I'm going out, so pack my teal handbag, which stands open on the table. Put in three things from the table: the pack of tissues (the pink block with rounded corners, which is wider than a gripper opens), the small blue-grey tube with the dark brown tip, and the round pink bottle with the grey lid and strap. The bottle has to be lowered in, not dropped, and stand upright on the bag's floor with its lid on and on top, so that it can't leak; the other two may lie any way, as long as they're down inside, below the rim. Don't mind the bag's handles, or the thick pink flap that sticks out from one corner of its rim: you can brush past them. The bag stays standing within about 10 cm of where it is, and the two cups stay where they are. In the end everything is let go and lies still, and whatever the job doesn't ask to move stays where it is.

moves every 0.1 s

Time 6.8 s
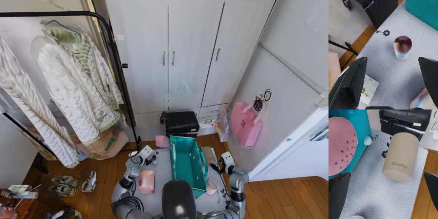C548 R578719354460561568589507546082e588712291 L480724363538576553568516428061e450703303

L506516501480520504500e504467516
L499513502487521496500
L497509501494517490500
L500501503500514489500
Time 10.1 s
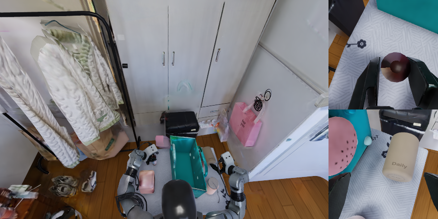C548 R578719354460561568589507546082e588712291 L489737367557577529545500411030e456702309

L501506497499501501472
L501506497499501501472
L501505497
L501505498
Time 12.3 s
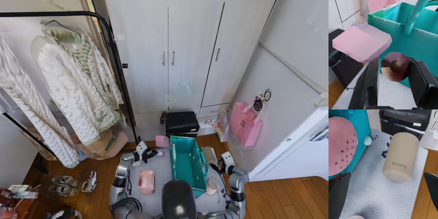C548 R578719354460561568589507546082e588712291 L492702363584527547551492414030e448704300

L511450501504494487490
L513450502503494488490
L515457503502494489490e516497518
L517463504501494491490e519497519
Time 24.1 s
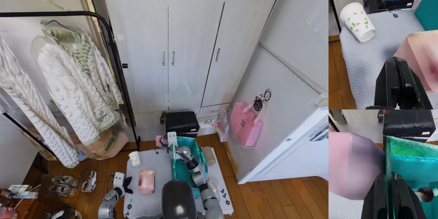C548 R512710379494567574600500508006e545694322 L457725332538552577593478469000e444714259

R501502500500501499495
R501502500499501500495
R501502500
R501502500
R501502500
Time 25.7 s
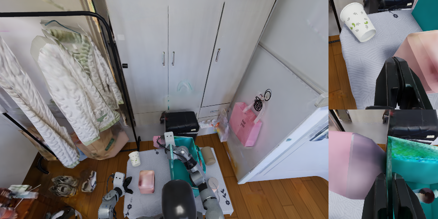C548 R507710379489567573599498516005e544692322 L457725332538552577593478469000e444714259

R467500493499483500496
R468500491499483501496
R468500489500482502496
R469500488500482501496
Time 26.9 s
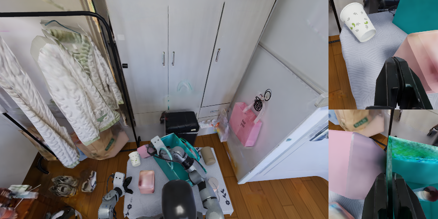C548 R486710369453567558577499564005e542686322 L457725332538552577593478469000e444714259

R485500479499481500496
R488500479499481500496
R491500479498482500496
R493500479499482500496
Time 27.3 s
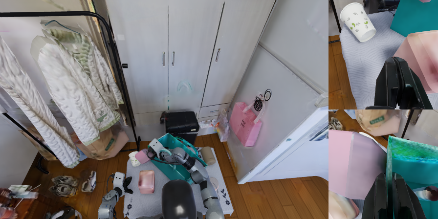C548 R484710364443567548564499577005e544686323 L457725332538552577593478469000e444714259

R494501481498485500496
R495500484499488500496
R496501489498492500496
R497500492498495500496
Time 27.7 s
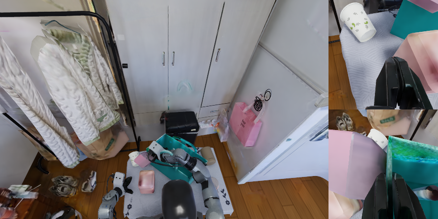C548 R483710360439567541555499583005e546685323 L457725332538552577593478469000e444714259

R498500495498497500496
R498500495498497500496
R498500495498497500496
R498500495
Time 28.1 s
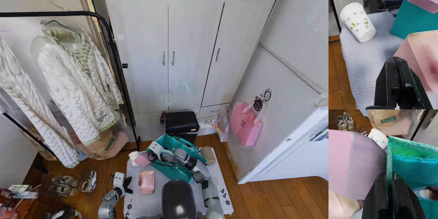C548 R483710360438568541554499584005e546685323 L457725332538552577593478469000e444714259

R498500496
R499500496
R499500497
R498500497
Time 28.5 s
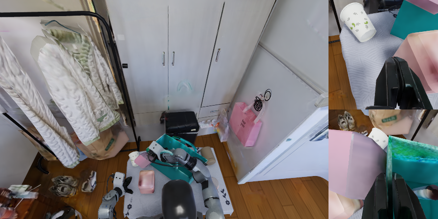C548 R483710360438568540554499584005e546685323 L457725332538552577593478469000e444714259

R499500498
R499500498
R499500498
hold
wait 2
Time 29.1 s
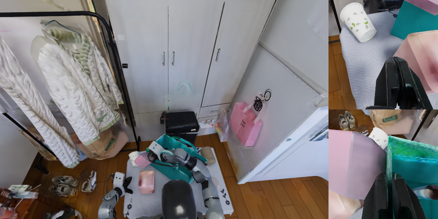C548 R483710359438568539553499585005e546685323 L457725332538552577593478469000e444714259

R499500499500500500540
R499500499500500500540
R502498507503503500530
R503496509504503500511
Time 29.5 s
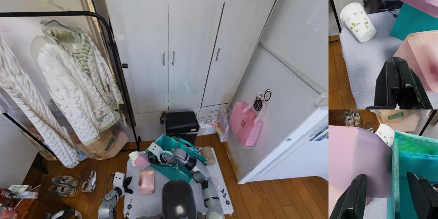C548 R482712357437570535551503586043e546685323 L457725332538552577593478469000e444714259

R502496507503502500500
R502497505503502500500
R501498503
R500498502
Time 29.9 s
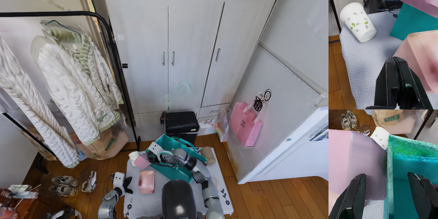C548 R482711358438568538552501585045e546685323 L457725332538552577593478469000e444714259

R503495499 L500500500501501499500
R505493496500498500500 L500501499
R511484491503495499500 L501503499503502497500
R514477486506491498500 L501505498504503495500
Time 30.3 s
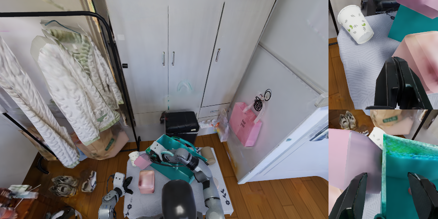C548 R486707358437567539551498586045e549684323 L458725332541548578591477466000e445714258

R512476481509486497500 L502506498506505494500
R509481478511482496500 L501505499507506494500
R503492474512479494494 L502506499506507494500
R500501471512477492494 L501507499506508495500
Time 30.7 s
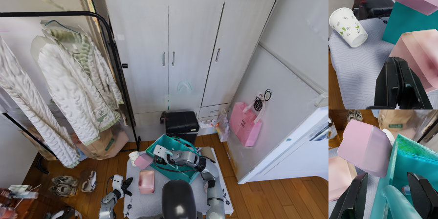C548 R489701350432566533531485594042e556680323 L458727332550539578587473458000e447716255

R498510471513475491482e516493497 L502508499505510495500
R499516472513474490485 L501509499505510495500
R500524473514473488478 L501510498504511496500
R499529473514471487485 L502509499504512497500
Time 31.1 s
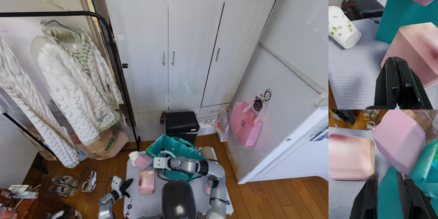C548 R490707340431570521497469595016e561679322 L459730331560532573580470447000e447717256

R501532476514472487481 L502509499503513497500
R502533479514474487488 L502508500502513498500
R503536483514477486500 L501508499500513499500
R505539487514478485500 L501507499500514499500
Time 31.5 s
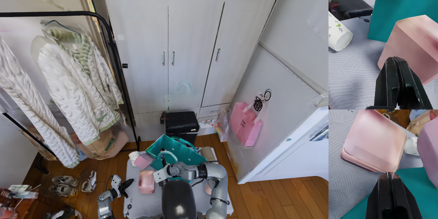C548 R491719333438577512463457583000e563679322 L459732332572528564570469435000e445717261

R507544492515481484500 L501507499498514500500
R508547494515482484500 L500508499497514501500
R509542496512486486500 L500507499497512501500
R508534499510490490500e495512502 L500505498497509501500
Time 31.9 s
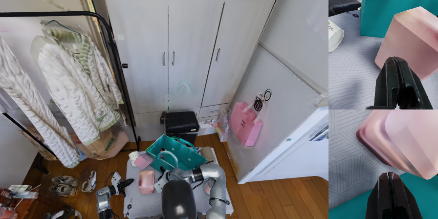C548 R494733331449585513440454566000e560681323 L459734332580529552559467427000e443715267

R504519501506494495500e497510501 L500503498498506501500
R502509501503497498500 L500500499499503501500e496493502
R500502502 L501499500e497495500
R500501502 L501497500
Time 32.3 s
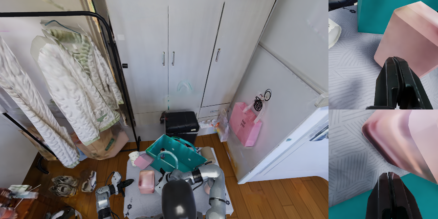C548 R495736330451586514436453561000e560682323 L459735331581531549558466426000e442714268

R500501502 L502498500
hold
hold
hold
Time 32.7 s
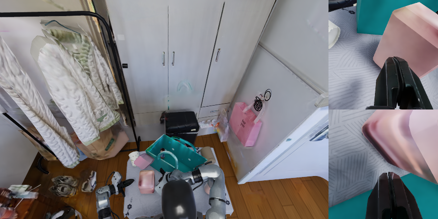C548 R495736330451586514436453561000e560683323 L459735331582530549557466425000e442714268

hold
hold
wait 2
R493499500 L507501499500501500500
R487499500 L514501498
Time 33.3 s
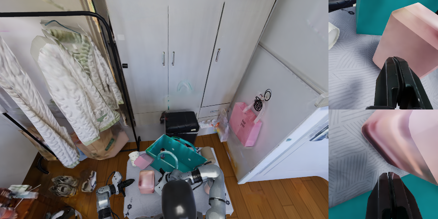C548 R494737330451586514436454561000e559683323 L461735331582531548557467425000e442714268

R485498501500500501500 L517500498
R489496503 L514500499500501498500
R491496502 L511499500
R491496501500500501500 L510500499e499497497
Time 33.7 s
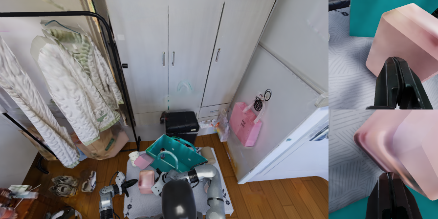C548 R489737330450586514436453561000e555684323 L465735331583530548556467424000e443714266

R492497500 L510500499e498496497
R492497501 L510500498
R491497500500500502500 L510499499500501499500
R491496500 L510499498
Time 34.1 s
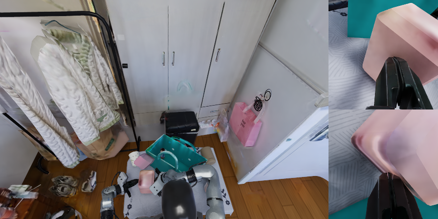C548 R488737331452586514436454562000e553684323 L467735331582530549557467425000e443714265

R492495499501499503500 L508499498
R493495499501499503500 L507499497500503498500
R493495498501498503500 L506499496499503498500
R493495498501498503500 L506499496499503498500
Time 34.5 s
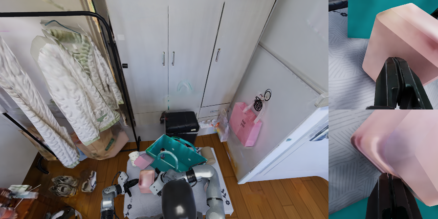C548 R488737331452586515437454562000e553684323 L468735332582531549557468425000e442713265

R493495498501498503500 L506499497499503498500
R493495498501498503500 L506499497500503498500
R493495498501498503500 L505499497500503498500
R493495498501498503500 L505499497500503498500
R493489496500497503500 L506492494499504497500
R493483495500496503500 L507485491499506496500
R496469489499494504500 L510472487499510495500
R499457488499493506500 L512461485500513493500
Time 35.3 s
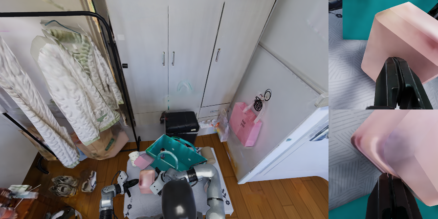C548 R489732330452587512435455562000e555681323 L468730330584531544553466422000e441711265

R503447485499492507500 L515453485500516492500
R504443483499491507500 L516451486500516491500
R504441484501490507500 L517448491501515491500
R504440484502490507500 L517446494502514491500
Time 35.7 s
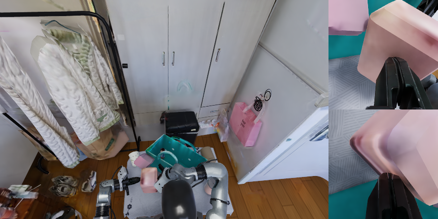C548 R493718327449585508433454559000e561673321 L472716327592525531539463416000e438705268

R503441487503490507500 L516444500504512491500
R503442492504492507500e513487491 L515443503505511491500
R501444496504493508500e510491493 L514443506505508491500e498475521
R501443502506495510500 L513446507504506492500e499474520
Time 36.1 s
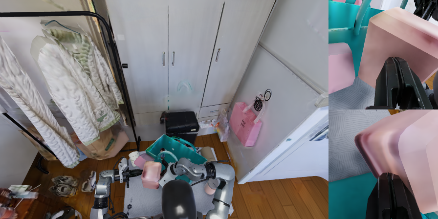C548 R497700326445583507432451554000e567667318 L477697329596518522527467409000e437697276

R501445507507496510500 L512449508504504493500
R502446510507497510500 L511452508504503493500
R503451513507498510500 L511460509502501495500
R504455516508498510500 L511465509501500497500
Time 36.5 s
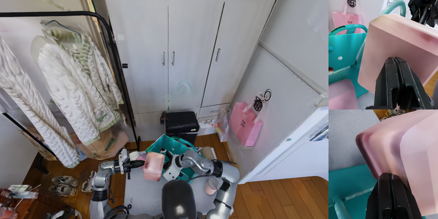C548 R500684329439579510435443551000e570664315 L481679334597512522524474407000e437689283

R507461523508500508500 L514473512500500500500
R509464528508501508500 L516480514499500501500
R513472534508504506500 L520488518498500504500
R515477538508506506500 L523494519497500506500
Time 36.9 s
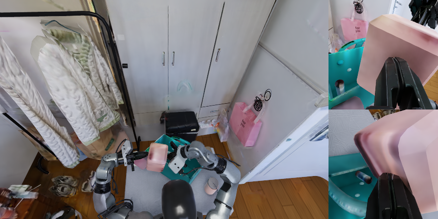C548 R505674339436575516438437547000e571663315 L486669341595515528531480407000e441684292

R510483530507505505500 L520499513496501506500
R511487529506505504500 L522502515495500507500
R513491530505505503500 L526501519495500508500
R513493528504504503500 L526500520497500508500
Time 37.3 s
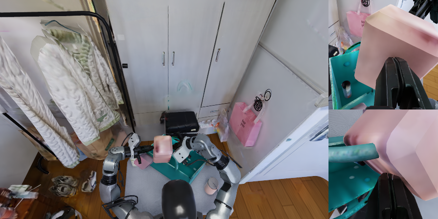C548 R512672351437573526444434550000e571664315 L492668348592524531536480409000e446679300

R515495528504504502500 L526504522496498511500
R517498528504504501500e498496499 L529505525495496513500
R513499523503504501500e498495499 L527504522495496512500
R509504518502502500500 L523511520494495515500
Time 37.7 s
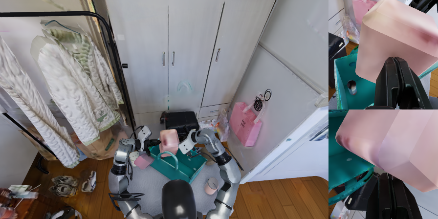C548 R519673362441573534448433553000e571664315 L500670357586538534544480412000e454673308

R508506516501501500500 L522514517494495518500
R505514512500499499500 L517522514493495521500
R499520508498496499500 L514527507491497521500
R494528501498493498500 L509533502489498521500
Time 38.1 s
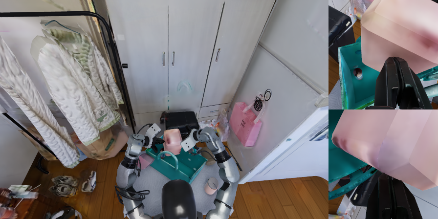C548 R524680367444576533447437557000e571666316 L503679361572560534554482418000e463668311

R492532498497492498500 L507536500489499520500
R489521495499493499500 L505524498492500513500
R491520492499492499500 L507523500494501511500
R492525491499491499500 L509527501494501511500
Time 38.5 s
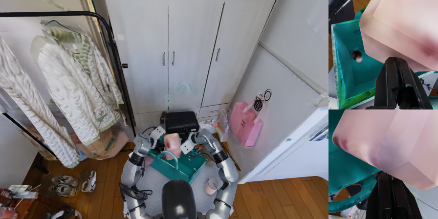C548 R524690367446579528443441557000e572670317 L504689361562574527558480421000e467668313

R492528490499491499500 L511528501494502511500
R491527488499490499500e506506498 L510528502495502510500
R491529486499489500500e506507498 L513530503496503510500
R491528486498490500500 L513528503498503509500
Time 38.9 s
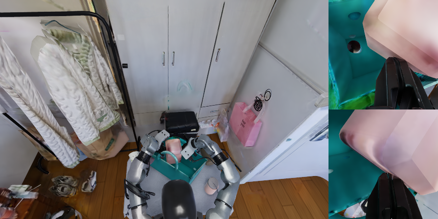C548 R527705365450584522437447557000e575674317 L506704362550585518561480424000e473672317

R489528484498490502500 L514527504499503508500
R489528485499490501500 L516527505500503506500
R488526485498490502500 L516525505501503505500
R487521488499491502500 L516521504502503504500
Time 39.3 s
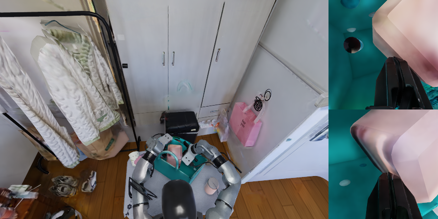C548 R529716362452586516432452556000e577678316 L507715364543589515563482425000e477677319

R486516490500492503500 L515517504503503502500
R486514491500493503500 L515515503502503501500
R486511493500494504500 L516511502502504501500e510502501
R486505495501495505500 L516505501502504500500
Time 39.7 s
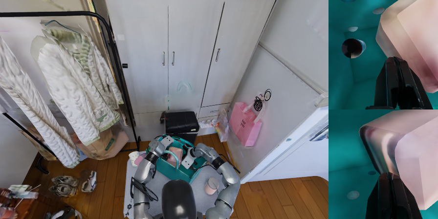C548 R529725359454588512429455554000e577681316 L508724365538591516565486426000e479681320

R486502496501495505500 L515504499501504499500
R486500498501496505500 L515501499502505499500
R486500498501497505500 L515502498501505499500
R486500499501497505500 L514502498501504499500
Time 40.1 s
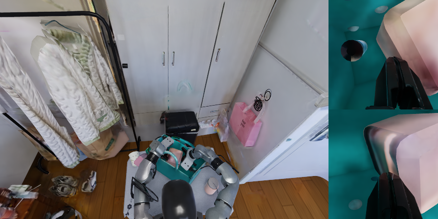C548 R528729359454588510428456553000e576683317 L508727366536592517566488426000e479682320

R486500499501497505500 L515502498501505498500
R487499500501497505500 L515502498501505498500
R487496499502497505500 L516499497501505498500
R487493500502498505500 L516496497501504498500
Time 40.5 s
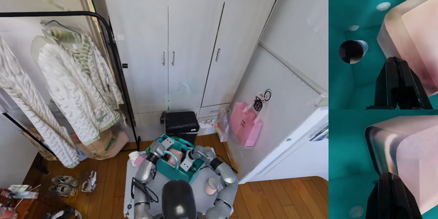C548 R528731358454588510427457553000e576684317 L508729367535592518566489426000e480684320

R487492499502498505500 L515494497501505497500
R488491499501498505500 L516494496500505497500
R487491499501497506500 L516493495500505497500
R488490500501498506500 L516493496500505497500
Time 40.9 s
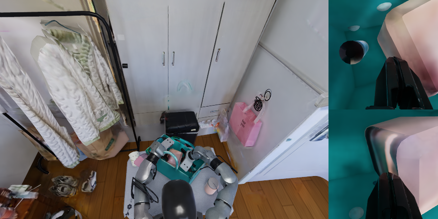C548 R527732358454588509427457552000e576684317 L508729367535592518566489426000e480684320

R488490500502498506500 L515493496500505497500
R488490500502498506500 L515493496500505497500
R488490500502498505500 L515493496500505497500
R488490500501498505500 L515493496500505497500
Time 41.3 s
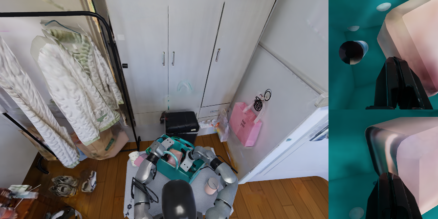C548 R527732358454588509427456552000e576684317 L508729367536592518566489426000e480684320

R488490500501498505500 L515493496500505497500
R498497498498498495500 L503497501503500506500
R509503496494499486500 L490502505506495514500
R508498497495501488500 L491496505506495513500
R507491500498504493500 L497488503504498507500
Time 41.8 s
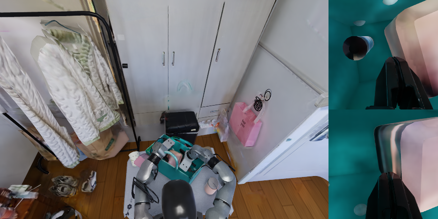C548 R529732357465594506421468553000e573682318 L506731367526594521569497428000e481683320

R503481501502507496500 L498478503503499502500
R499475502504509496500 L498470504503500501500
R496472502505512496500 L494467504503500501500
R495473501504514496500 L490468504503499502500
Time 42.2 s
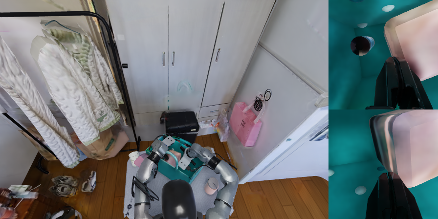C548 R529724359472595515425469559000e574678317 L506723367527594521568497427000e481679319

R495473500505516496500 L485469503504498501500
R495473499505518497500 L484469503504498501500
R495471497506520499500 L482467502504498501500
R495469496506522501500 L485466500503499501500
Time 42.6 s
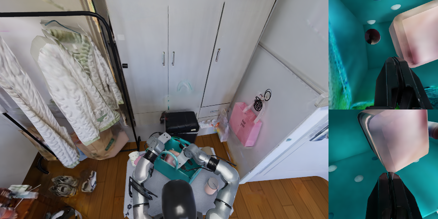C548 R527715358480594527437467570000e573672317 L500713367528593524570497429000e477674318

R496467493506524505500 L480465499504498501500
R496467491506525508500 L480465498504498501500
R498471488504524511514 L481468497504498501500
R500474487503523514505 L483471496503498501500
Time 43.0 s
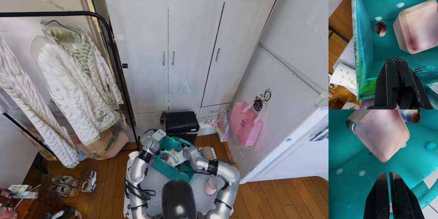C548 R526704355481590539462457582005e572667316 L494703365529592526571497430000e473668315

R503479485501521517512 L482476496503498501500
R504481484500519519509 L482478496502498501500
R506487483497516521524 L485484496
R509491483495514522517 L486487497502498502500
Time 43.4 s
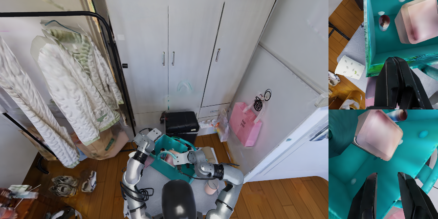C548 R528700350471586542492454589026e576668313 L488698363530592526572496431000e469665313

R513494483494512523525 L488491497501498502500e496489492
R515494484494510523517 L490492497501498502500e497489493
R520493485494509523524 L491494497
R521491484494508522516 L490496498500498501500
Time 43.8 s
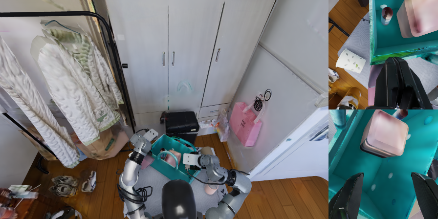C548 R535700345456581538517466593057e586676307 L484698361529592525574495432000e467663311

R522490484494506520523 L491493498
R522491483494505518515 L491492498501498501500
R521495485494504514514e519501461 L491491498
R520495487496502511507e514499464 L492492498
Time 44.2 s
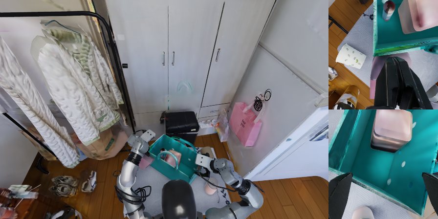C548 R545702340445577533531482593079e595680295 L481698359529593524574494434000e465663309

R519502488496501507500 L492492498
R521510489495501504500 L492492499502498501500
R524514490497501499500 L493492499e500491494
R529520490496501495500 L493492499e500490493
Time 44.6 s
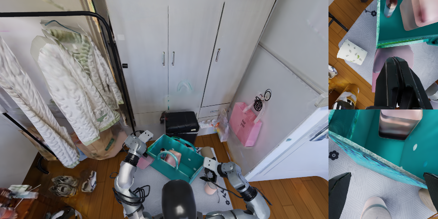C548 R554708335443578527535493593081e598683286 L478697358529593524575493434000e463662308

R532525487495500492500 L493494498501499501500
R535528484493499490500 L492496498
R538529481492499488500 L492494498502498501500
R541529480492498486500 L492493498
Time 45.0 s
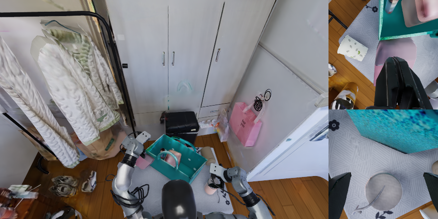C548 R566720329453586518535500594081e599686279 L475697356529593523576492435000e461661306

R535523483493498488500 L494493499
R529517486494497490500e500490488 L496492500
R516508493497498494500e500488493 L497492501
R506503497498498498500 L499493502
